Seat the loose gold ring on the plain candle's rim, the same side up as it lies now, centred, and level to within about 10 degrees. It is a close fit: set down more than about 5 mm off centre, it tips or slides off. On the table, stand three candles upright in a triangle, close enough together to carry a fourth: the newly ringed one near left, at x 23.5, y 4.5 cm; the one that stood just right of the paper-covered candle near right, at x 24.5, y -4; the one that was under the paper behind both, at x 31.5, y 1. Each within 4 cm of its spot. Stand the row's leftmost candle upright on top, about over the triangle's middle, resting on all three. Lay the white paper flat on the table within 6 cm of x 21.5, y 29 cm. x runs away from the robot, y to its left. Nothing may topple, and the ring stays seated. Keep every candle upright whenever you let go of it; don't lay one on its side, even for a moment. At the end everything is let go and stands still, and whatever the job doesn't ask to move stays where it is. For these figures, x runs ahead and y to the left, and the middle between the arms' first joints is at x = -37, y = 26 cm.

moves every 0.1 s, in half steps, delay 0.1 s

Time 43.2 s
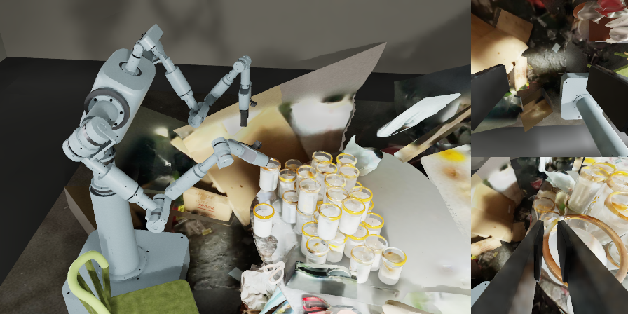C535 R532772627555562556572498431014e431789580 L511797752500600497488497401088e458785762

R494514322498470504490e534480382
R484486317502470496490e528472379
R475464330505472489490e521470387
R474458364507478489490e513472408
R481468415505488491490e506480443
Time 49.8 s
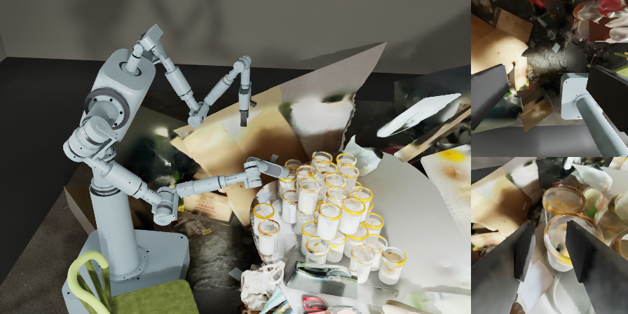C535 R549801655543558570586499448035e434786589 L511797752500600497488497401088e458785762

R510516515
R507520513
R505520512
R503518510
R503518508
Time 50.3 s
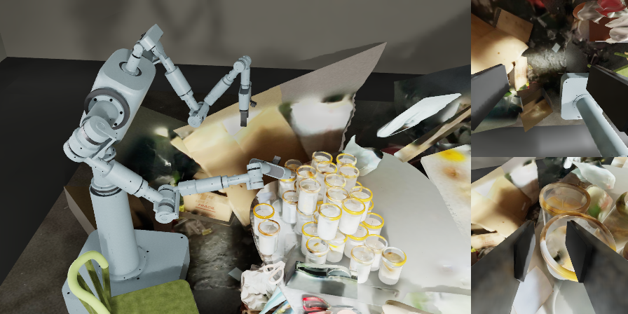C535 R551805658543558570586499448035e435785591 L511797752500600497488497401088e458785762

R503512506
R500504504500500500465e503502490
R500500502500500500465e503502490
R500502498500500500482
R500500500500500500486
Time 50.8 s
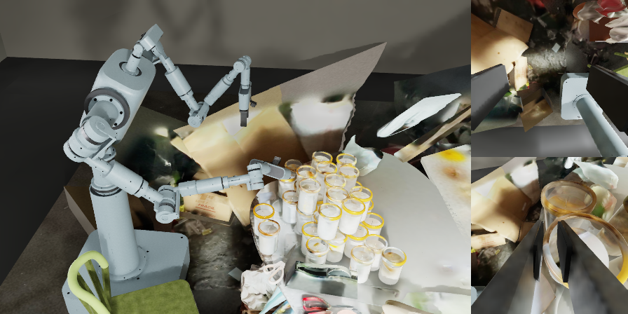C535 R551807660543557570586499449015e435785590 L511797752500600497488497401088e458785762

R500500500500500500486
R500500500500500500486
R498488498
R498476496
R497472494
R497470494
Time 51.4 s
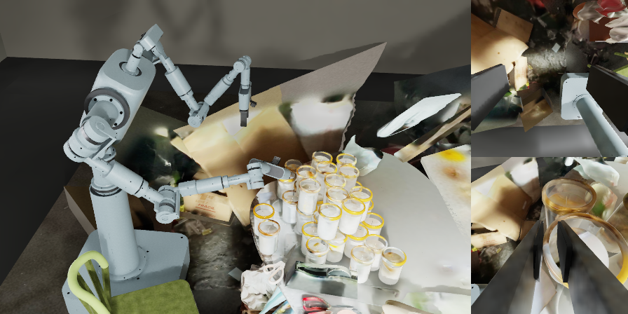C535 R550806659542559569586500448014e435785590 L511797752500600497488497401088e458785762

R497470494
R500476496
R500490498
hold
hold
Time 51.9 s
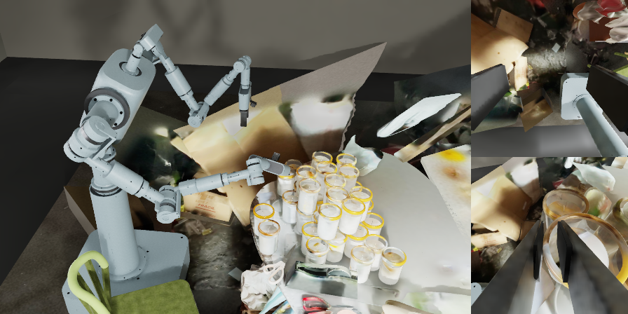C535 R550801658542559569586500448014e435784590 L511797752500600497488497401088e458785762

hold
R498490500e498500502
R491470493498504498490e491504509
R484446482498510496490e482508520
R476428466497518494490e473510527
R471418451498524496490e469510531
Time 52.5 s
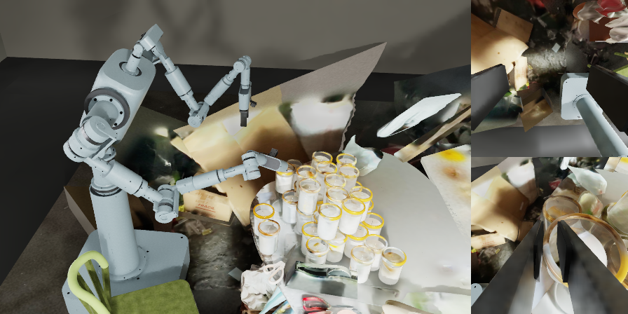C535 R547793655547559566583497444014e433785592 L511797752500600497488497401088e458785762

R465416435498528498490e469508533
R464422425500532498490e469508531
R464434425502532500490e471508527
R468452437502526500490e476504523
R480470460502516500490e485502514
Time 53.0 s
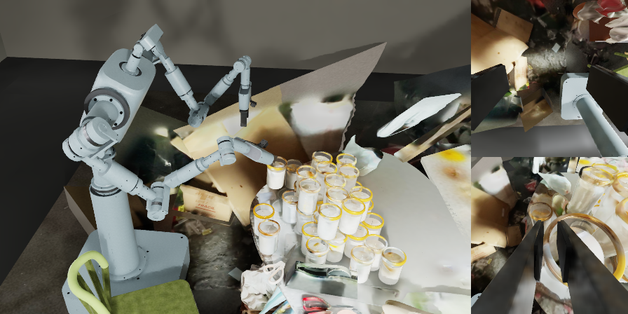C535 R538773637563559550564496424014e426787599 L511797752500600497488497401088e458785762

R490490485502506500490e494502505
hold
hold
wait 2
R509500485498508500490e502498502
R528504443498528502490e500500500
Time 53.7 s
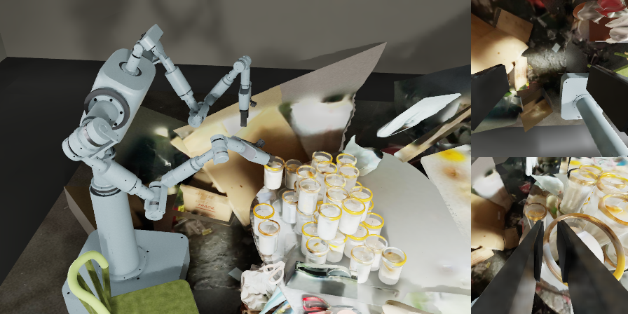C535 R537771633566559547560497420014e424788601 L511797752500600497488497401088e458785762

R545508391496548502490e500502498
R548504355496560500490e498502498
R537498350498560496490e498502498
R525494365497550494490e498502498
R511494414498532496490e500500498
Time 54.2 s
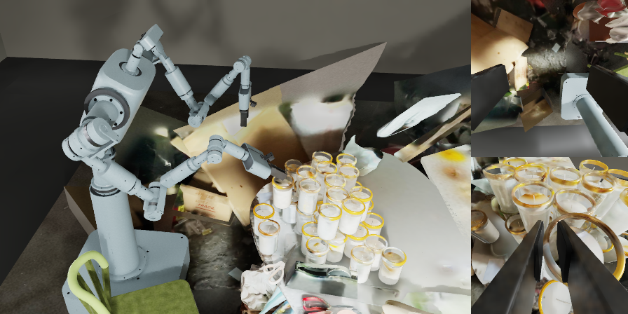C535 R547771601580558510517495402014e424788601 L511797752500600497488497401088e458785762

R503496466498512500490e502500500
R500500496
hold
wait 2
R514530501500500498490e487516475
R534606501498500496490e462548417
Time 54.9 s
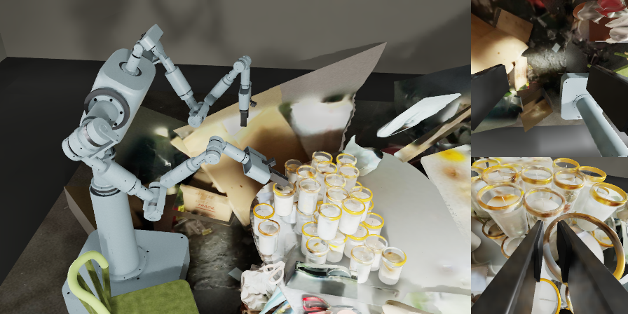C535 R549771593582557502507494400014e423789598 L511797752500600497488497401088e458785762

R530680495498500500490e439566371
R507676489499500506490e443550391
R495592488e471520451
R498518496
hold
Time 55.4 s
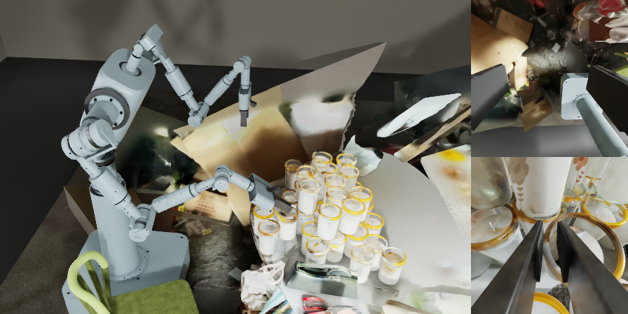C535 R553801592581558502507494400014e413799579 L511797752500600497488497401088e458785762

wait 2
R496510498
R494522499
R494526501
R496518498
R498514498
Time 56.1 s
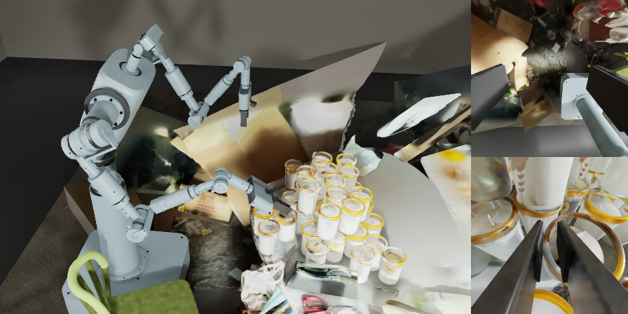C535 R552805593582558502507494400014e411800579 L511797752500600497488497401088e458785762

R500512500
R500512500
R500508500
R498506500502500500515
R498504500502500500515e497500510
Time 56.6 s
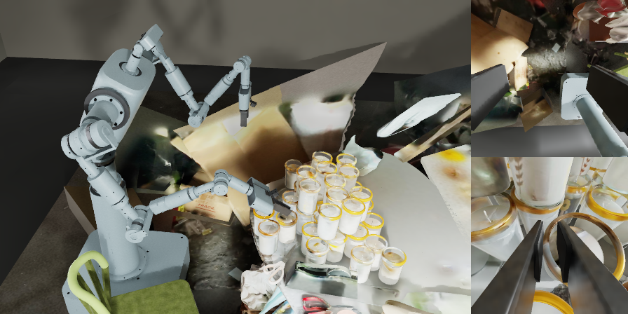C535 R553806593582557502507494400016e410800579 L511797752500600497488497401088e458785762

R500502500500500500511e499498510
hold
hold
hold
R496490498500502502507
R494478499500502502507
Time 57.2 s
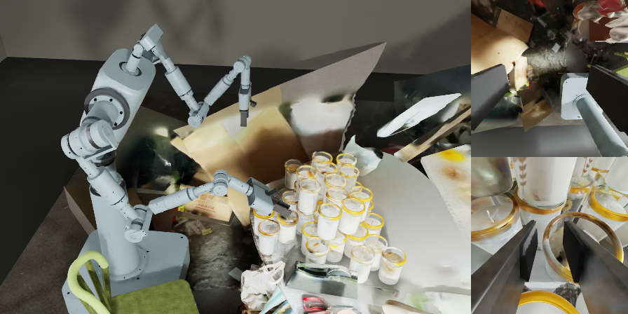C535 R552806593582557503508494401031e409800580 L511797752500600497488497401088e458785762

R494472501
R494472499
R494472499
R494474499
R496484500
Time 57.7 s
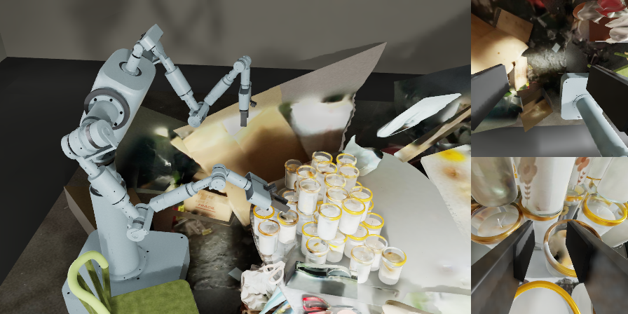C535 R550800593582558503508494400035e411799581 L511797752500600497488497401088e458785762

R500496500
hold
hold
R511494593504482500500e518492514
R516480764506450501500e553472543
R508480704504462502500e542478536
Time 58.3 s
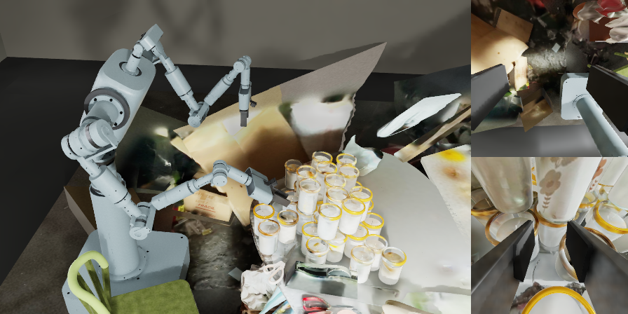C535 R552798608581558512518496402035e413798583 L511797752500600497488497401088e458785762

R498480645502472500500e531480527
R498492585500484500500e518490514
R497494534
hold
hold
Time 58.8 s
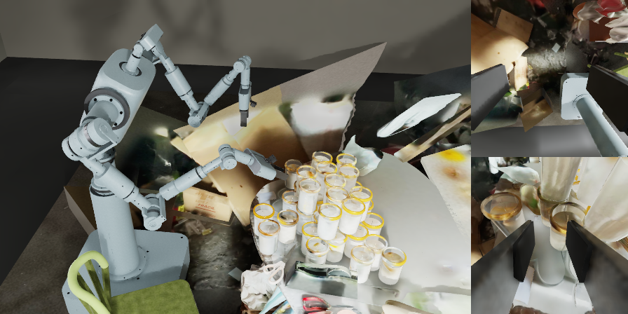C535 R551795637577558528536497407036e421794589 L511797752500600497488497401088e458785762

hold
R505502528502496500500e508496503
R515506593502484500500e529482509
R521512649502472500500e552468517
R519516671502470500500e562458520
R515520645500476502500e558458518
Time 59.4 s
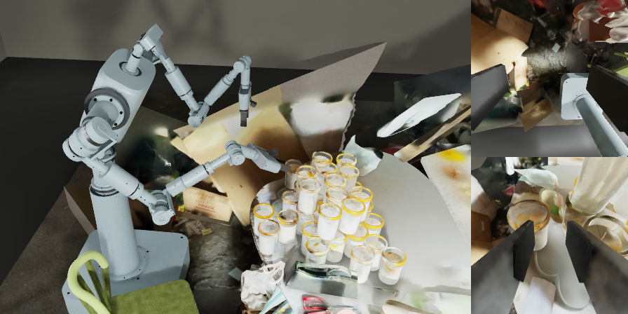C535 R555797659573557539548498412036e427790591 L511797752500600497488497401088e458785762

R509516588500484502500e537472512
R503506534500494500500e515488505
R501502506
hold
hold
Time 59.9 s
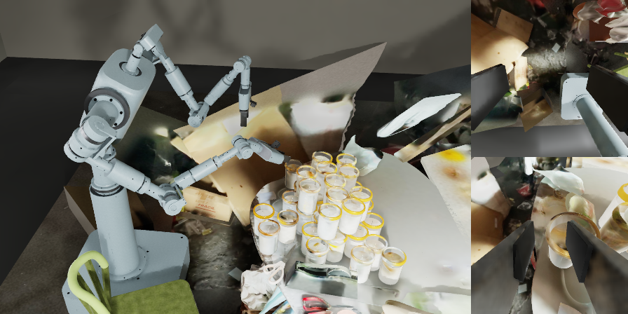C535 R557799675568557546556499417036e435784594 L511797752500600497488497401088e458785762

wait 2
R509504505
R517510512
R520510516
R520510516
R511508511
R507512507
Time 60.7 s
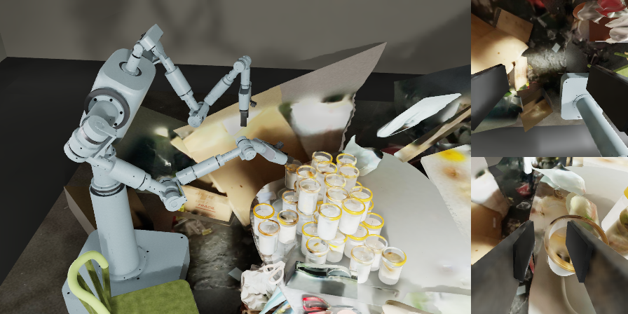C535 R561802678568557546556499417036e435782599 L511797752500600497488497401088e458785762

R509520507
R509522507
R507518507
R507516505
R504512504
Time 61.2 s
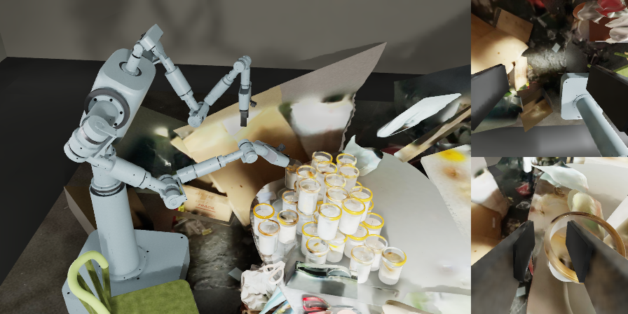C535 R563806680568557546556499417036e434781602 L511797752500600497488497401088e458785762

R502506502500500500464
R500502502500500500464
R500500500500500500481
R500500500500500500486
R500500500500500500486
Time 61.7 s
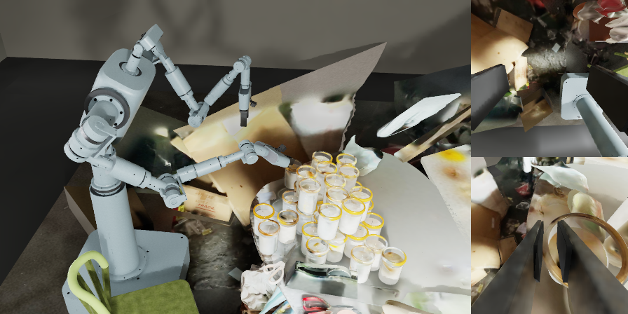C535 R564807680568557546556498417014e434780604 L511797752500600497488497401088e458785762

R500500500500500500486
R500490500
R500476500
R500472500
R500470502
R500468502
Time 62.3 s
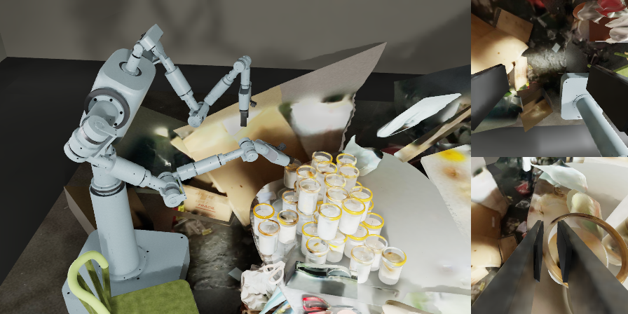C535 R563804679568558545556499417014e434780605 L511797752500600497488497401088e458785762

R500476502
R502488502
R502498500
hold
hold
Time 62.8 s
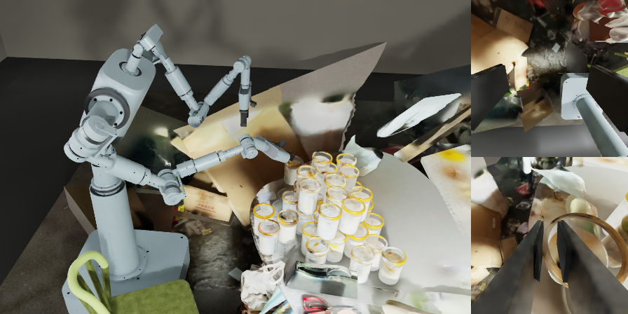C535 R563801680568558545556499417014e434779608 L511797752500600497488497401088e458785762

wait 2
R497490492e500502498
R491468473e499506490
R485442447502498502490e496512482
R472420424502496500490e496516476
R459408408502496498490e491520471
